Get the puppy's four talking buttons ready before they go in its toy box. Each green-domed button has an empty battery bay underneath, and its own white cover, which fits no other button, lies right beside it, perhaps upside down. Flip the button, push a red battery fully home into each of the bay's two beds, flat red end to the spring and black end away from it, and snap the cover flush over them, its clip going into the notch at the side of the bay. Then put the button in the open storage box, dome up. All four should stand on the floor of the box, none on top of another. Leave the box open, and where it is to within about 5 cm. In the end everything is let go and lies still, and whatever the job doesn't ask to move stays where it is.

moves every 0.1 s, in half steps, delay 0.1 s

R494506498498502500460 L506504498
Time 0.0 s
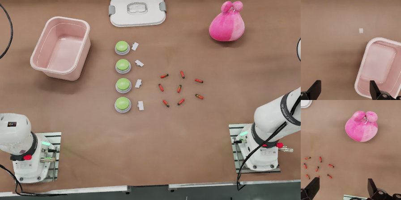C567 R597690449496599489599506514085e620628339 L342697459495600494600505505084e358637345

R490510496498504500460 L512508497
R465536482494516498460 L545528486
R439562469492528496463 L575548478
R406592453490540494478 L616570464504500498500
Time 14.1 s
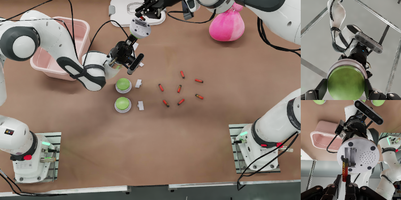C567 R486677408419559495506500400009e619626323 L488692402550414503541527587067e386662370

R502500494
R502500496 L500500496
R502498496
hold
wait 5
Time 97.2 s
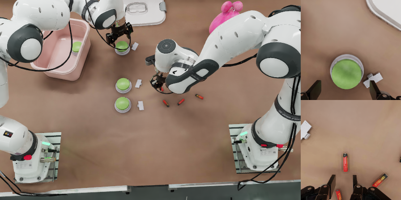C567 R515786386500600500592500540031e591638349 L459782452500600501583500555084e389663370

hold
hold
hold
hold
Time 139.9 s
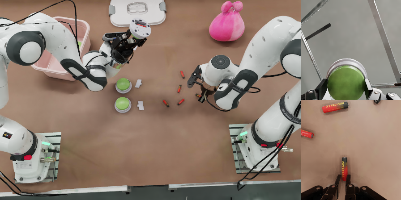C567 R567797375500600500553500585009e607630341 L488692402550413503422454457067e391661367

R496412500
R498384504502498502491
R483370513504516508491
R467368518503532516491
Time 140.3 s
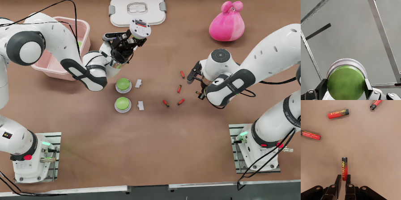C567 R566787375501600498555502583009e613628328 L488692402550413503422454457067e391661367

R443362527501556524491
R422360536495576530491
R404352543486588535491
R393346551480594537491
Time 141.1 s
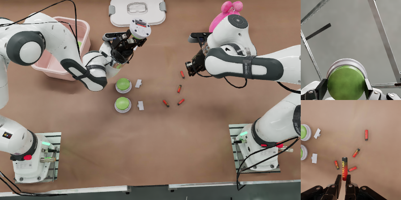C567 R542743383469595499593531519009e632629302 L488692402550413503422454457067e391661367

R397348567454594534491e467494514
R397348569450590534491
R395348569444588533491
R391352569440586533491
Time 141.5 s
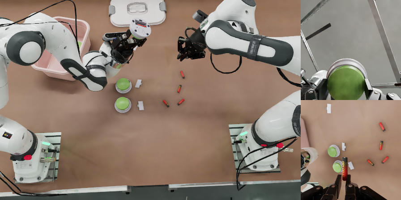C567 R528720389450587497582546466009e632630300 L488692402550413503422454457067e391661367

R388356573436582531491
R386360579432580531491
R384364582426576530491
R382366586422572532491
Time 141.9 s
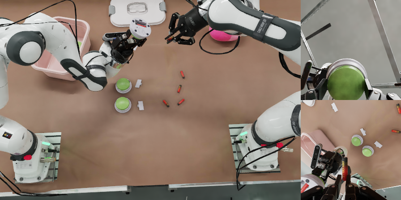C567 R513695394434575497550541423009e629629302 L488692402550413503422454457067e391661367

R384384586427564528491
R386402585431556527491
R390454575447540517491
R397498565463526512491
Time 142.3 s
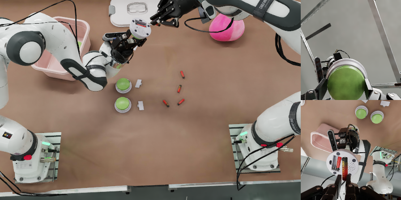C567 R499676399422563495518515403009e625628308 L488692402550413503422454457067e391661367

R419526560478516507491
R439534557488512503491
R459526556492510502491
R473514553496510502491
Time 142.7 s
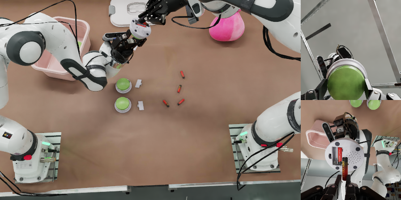C567 R489677400420560493512504401009e620627315 L488692402550413503422454457067e391661367

R480506549496508504491
R482506547498508504491
R484508547498508502491
R484510547498508502491
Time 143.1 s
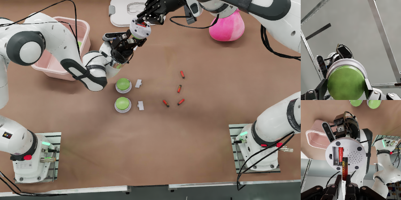C567 R488677401420559494511503401009e619627316 L488692402550413503422454457067e391661367

R484510541498506502491
R486512531
R491510520
R496506510
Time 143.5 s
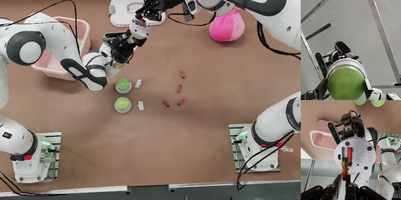C567 R487677406419559495507503400009e618627319 L488692402550413503422454457067e391661367

hold
R502496494
R504496492
R506498492
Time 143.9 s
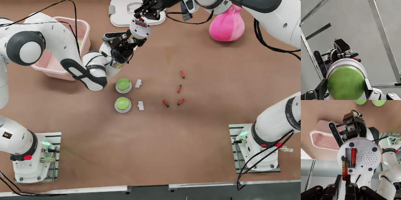C567 R485678407419559495507502400009e617627321 L488692402550413503422454457067e391661367

R508498494
R508498494
R508500494
R508502496
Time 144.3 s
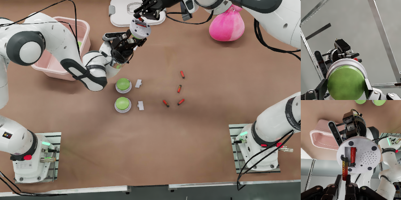C567 R485678407419558495507502400009e617627321 L488692402550413503422454457067e391661367

R508504496
R508506496
R506506496
R504506498
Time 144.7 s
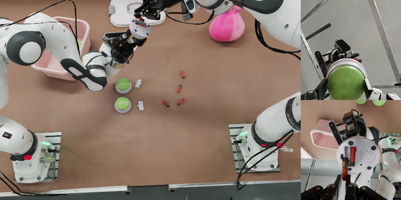C567 R486677407419558496508503400009e617627320 L488692402550413503422454457067e391661367

R502502498
hold
hold
hold
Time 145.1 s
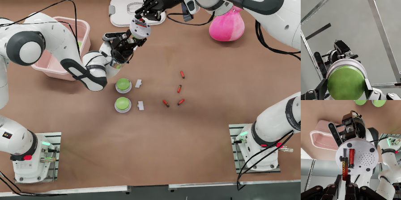C567 R486678407419559496507503400009e617627320 L488692402550413503422454457067e391661367

R500500502496500500491
R500502502
R500504502492500500491
R500508500492498500491
R498512500492498498491
R496516500492498498491
R494518500494498498491
R492520500494498500491
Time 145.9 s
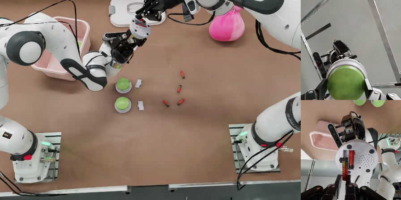C567 R487679407419559495507501400009e617627320 L488692402550413503422454457067e391661366

R492516502494498500491
R490512502
R490508504
R490508504
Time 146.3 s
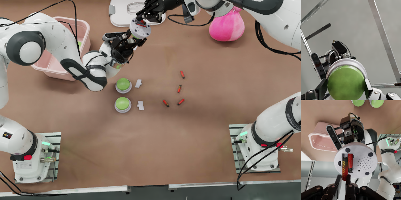C567 R487680406419559494507500400009e617627320 L488692402550413503422454457067e391661366

R490506504
R490506504
R490506504
R490502504
R490498502
R492496502
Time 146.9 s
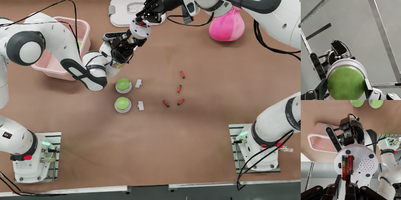C567 R487682407420559493507499400009e617627321 L488692402550413503423454457067e391661366

R494496500
R496494500
R498494500
hold
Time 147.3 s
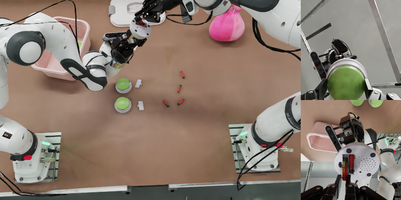C567 R486681407419559493508499400009e616627322 L488692402550413503423454457067e391661366

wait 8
R504504500
R506504500
R510508498
R514510499
R514512499
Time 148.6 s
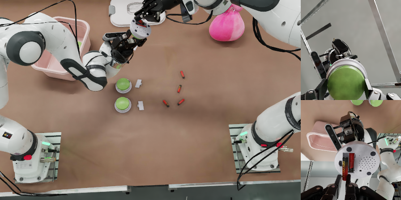C567 R486681407419558492508499400009e616627322 L488692402550413503423454457067e391661366

R516512499
R514512499
R512510499
R512508499502502500527
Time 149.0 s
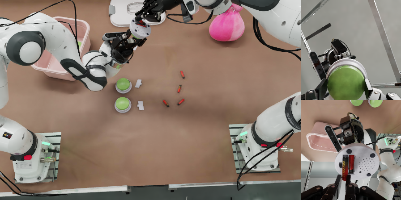C567 R486681407419559492508498400009e616627322 L488692402550413503422454457067e391661366

R512508499502502500527
R512508499502502500527
R510506496502502500516
R512494497502502500505
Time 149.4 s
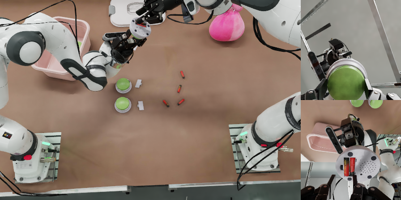C567 R487682407420559492509498400034e616627322 L488692401550413503422454457067e391661366

R512484495
R510482500
R508486506
R501494518
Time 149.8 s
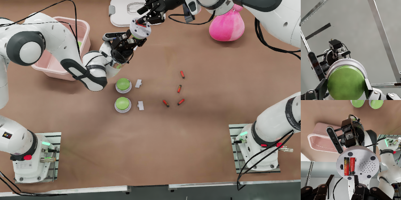C567 R488681407419559493508499400036e617627321 L488692401550413503422454457067e391661366

R495500530
R490502532
R487504529
R483508525
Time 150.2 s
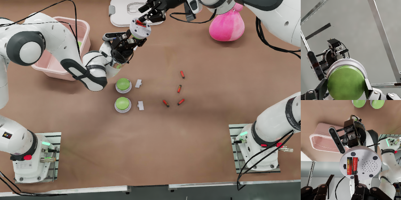C567 R489681409419559494507499400036e617627321 L488692401550413503422454457067e391661366

R479510523
R479508521
R479504521
R479500519
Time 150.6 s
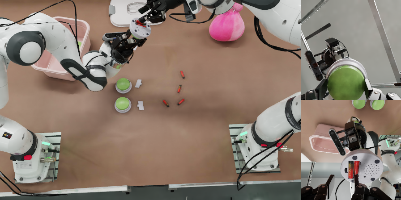C567 R489683410420559493508499400036e617627322 L488692401550413503422454457067e391661366

R479496519
R479494519
R481494517
R481498515
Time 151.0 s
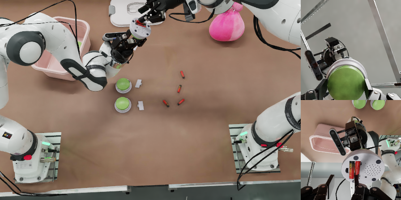C567 R488683410419559493508499400036e616627323 L488692401550413503422454457067e391661366

R485502511
R492504508
hold
R504500500
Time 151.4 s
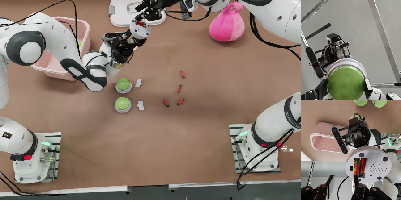C567 R486683412419558493508499400036e615627326 L488692401550413503422454457067e391661366

R508498498
R508500496
R506500494
R506500494
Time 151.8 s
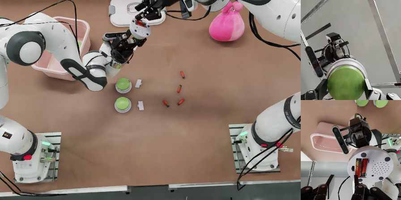C567 R486683413419558493508499400036e614627326 L488692401550413503422454457067e391661366

R506498494
R506498494
R506498494
R506498494
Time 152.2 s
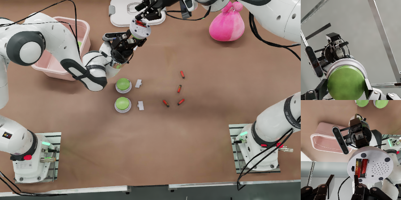C567 R486683413419559493508499400036e614627326 L488692401550413503422454457067e391661366

R506500494
R506502494
R504504494
R504506496
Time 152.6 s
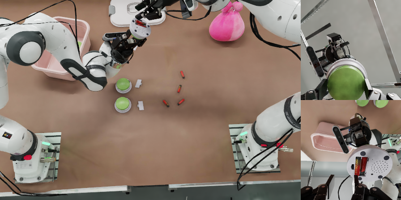C567 R486682412419559494508500400036e615627326 L488692401550413503422454457067e391661366

R504506496
R502504498
hold
hold
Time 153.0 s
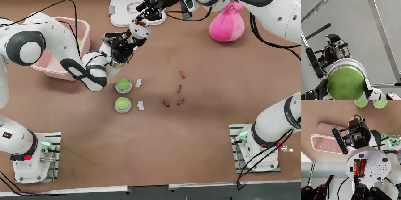C567 R486683412419559493507499400036e615627325 L488692401550413503422454457067e391661366

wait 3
R498500500
R496502500
R494502498
R492506498
R490510498
R488516499
R486518499
R484520501
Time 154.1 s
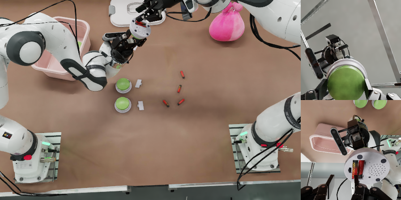C567 R486684411420559493508499400036e615627325 L488692401550413503422454457067e391661366

R480520503
R480520505
R478520507
R479518511
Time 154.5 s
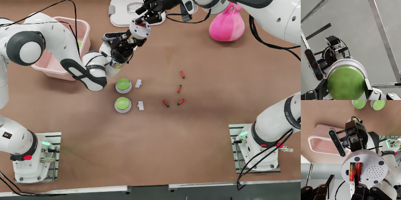C567 R486685410420560492508498400036e615627325 L488692401550413503422454457067e391661366

R479514513
R479512513
R479510513
R479510511
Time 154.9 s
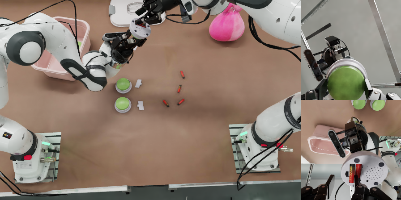C567 R486686410420560492508498400036e614627325 L488692401550413503423454457067e391661366

R481510511
R484506509
R488504507 L504496496
R490502506 L506494494
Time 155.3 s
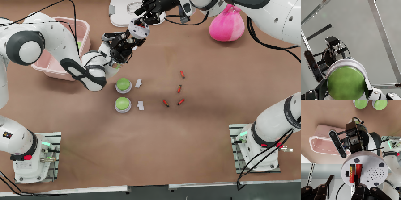C567 R485687411420560494507499400036e614627326 L487693402550414504423453457067e391661367

R490500504 L508494492
R492500504 L508494492
R492500504 L508494492
R492500504 L508494492
R492500504 L508494492
R492500504 L508494492
R492500504 L508494492
R492500504 L508494492
R492500504 L508494492
R492500504 L508494492
R494498502 L508494492
R498494500 L508494492
R502490500 L508494492
R504488498 L508494492
R510480498 L508494492
R514472499 L508494492
R516470499 L508494492
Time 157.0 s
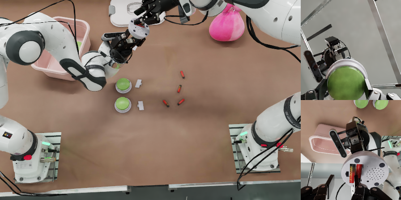C567 R485687411420559494507499400036e614627326 L487693402550414504423453457067e391661367

R518466499 L508494492
R516468503 L506496494
R514472505 L504498494
R510474506 L504502496
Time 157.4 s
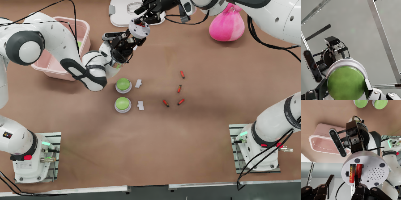C567 R485686411419559493508499400036e614627326 L488692402549413504422454457067e391660367

R510476508 L504504494
R508476508 L502504494
R508476508 L502504494
R508476510 L502504496
R508476510 L502504496
R508478510 L502504496
R508478510 L502504496
R508478510 L502504496
R508478510 L502504496
R508478510 L502504496
R508478510 L502504496
R508478510 L502504496
R508478510 L502504496
R508478510 L502504496
R508478510 L502504496
R508478510 L502504496
R510478506 L502504496
R512478503 L502504496
R512476499 L502504496
R514476495 L502504496
R516472497 L502504496
R520468497 L502504496
R522464497 L502504496
R524462499 L502504498
R524464499 L500506498
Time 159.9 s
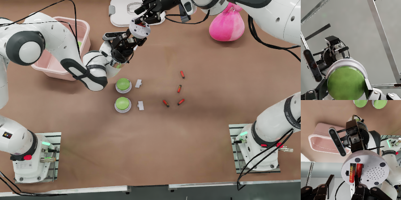C567 R485685410419559493508499400036e614627326 L488691402549413503422454457067e391660367

R522466501 L498506500
R522468503 L498508502
R522468503 L498508502
R522468503 L498506502
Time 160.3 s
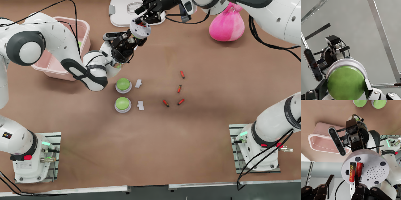C567 R485684410419559492509499400036e615627325 L489692401549413503422454457067e391660366

R520472501 L498504500
R518480501 L496504502
R512492501 L494502504
R506506492 L490502508
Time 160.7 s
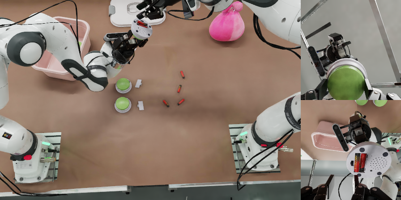C567 R488679412418558495507500400036e616627323 L490692400550413503422454458067e392660366

R501514488 L487502511
R498514490 L488500509
R496512494 L490500508
R496510496 L492498504
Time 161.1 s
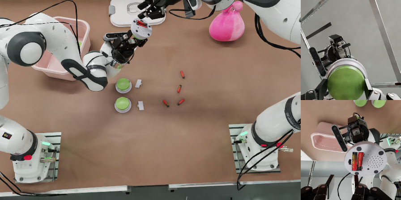C567 R488679411419558493507499400036e616627323 L489692401550414503423454457067e392661366

R496510498 L494498502
R498508498 L496498498
R498506500 L498498498
R498504502 L498496498
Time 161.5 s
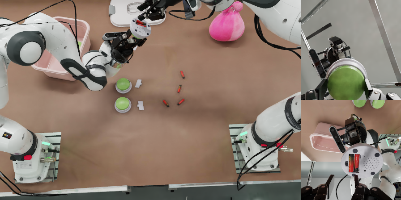C567 R488680410419559493508499400036e616627323 L488693402550414503423453457067e391661366

R498502504
R498500504
R498498504
R498498504
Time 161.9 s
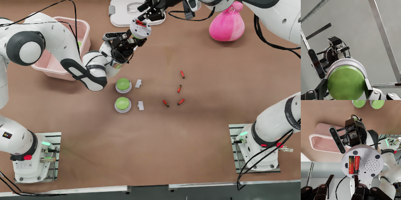C567 R488681410420559493508498400036e616627323 L488692402550413503422454457067e391660366

R498498504
R498498504
hold
hold
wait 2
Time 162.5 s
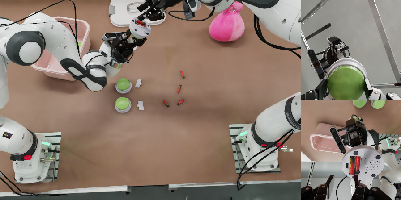C567 R488681410420559493507499400036e616627323 L488692402550413503422454457067e391660366

R498500504
R496502506498500500500
R494504508
R492504510
R489502512496498500500
R489500512
R489498512
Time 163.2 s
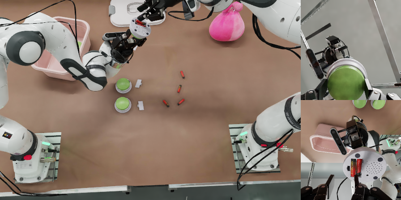C567 R488682411420559493507498400036e616627324 L488692402550413503422454457067e391660366

R490500508
R492500504
R492500500
R492500498
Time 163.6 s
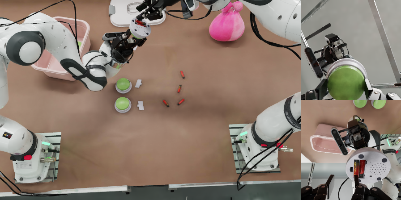C567 R487683412420559492507497400036e615627326 L488692402550413503422454457067e391660366

R492500500
R494498500
R494498502
R494496502
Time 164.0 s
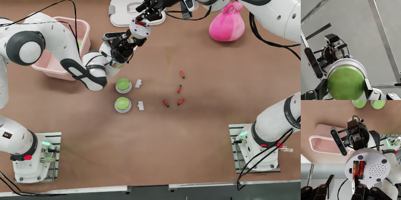C567 R486684412420559492508497400036e614627326 L488692402550413503422454457067e391660366

R494496502
R494494502
R496496502
R498498502
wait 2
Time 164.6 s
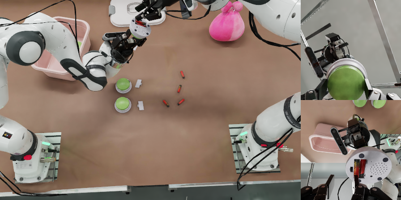C567 R486683412420559492508497400036e614627327 L488692402550413503422454457067e391660366

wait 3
R500502498
R498504498
R496508496
R494512496
R492516496
R490518496
R488520495
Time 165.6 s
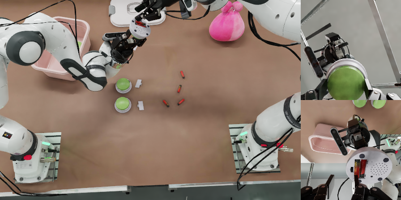C567 R485684412420559491508496400036e614627327 L488692402550413503422454457067e391660366

R488520497
R488518497
R488516497
R490514498
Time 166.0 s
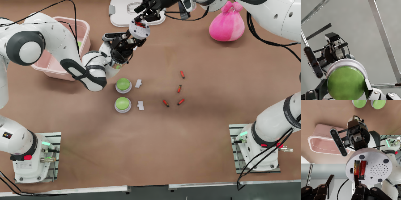C567 R485685412420559491508496400036e613627328 L488693402550413504423453457067e391660366

R490514498 L502496500
R492512498
R494508498
R494508498 L504498498
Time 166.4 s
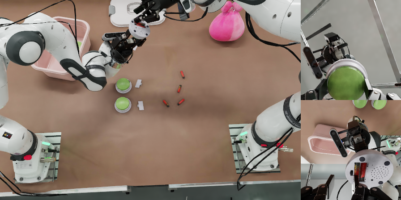C567 R484686412420560491509497400036e613627328 L488692402550413503423454457067e391660366

R496508496 L504498498
R496508496 L506498498
R498508496 L506500498
R498508496 L506500498
R498508496 L506500498
R498508496 L506500498
R498508496 L506500498
R498508496 L506500498
R504498496 L506500498
R508490498 L506500498
R520476499 L506500498
R530464499 L506500498
